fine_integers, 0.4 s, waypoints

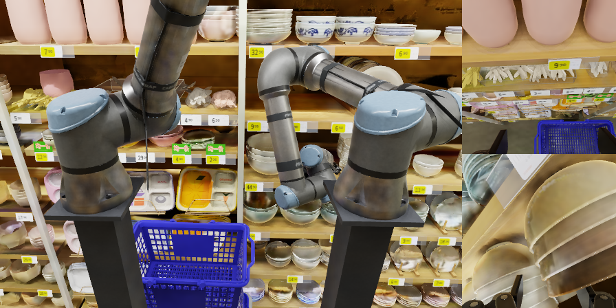R 549 -388 -176, 76 -46 -46, 64 66 40, 56. L 371 363 440, 49 2 -87, -2 -100 -3, 88. Camera -575 -18 399, 90 3 -44, 3 -100 0
54881,-38785,-17568,9920,17898,-510,5550,37108,36332,43963,-30119,370,-7809,8752

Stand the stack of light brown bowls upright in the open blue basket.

53815,-37464,-17916,13387,20333,1256,5505,37109,36332,43963,-30120,370,-7809,8760
